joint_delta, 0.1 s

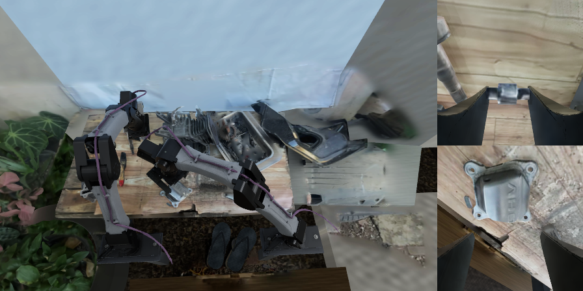R joints 64 135 130 -72 2 16, 205 132 96, 13 20 -97, 75 -66 -4, 75. L joints 1 121 94 -44 2 -6, 449 297 44, 33 -3 -94, 11 -99 7, 43. Camera -122 -17 925, 50 -2 -86, -4 -100 0

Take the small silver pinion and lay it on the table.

R507539549481518512501 L491531528497473517486
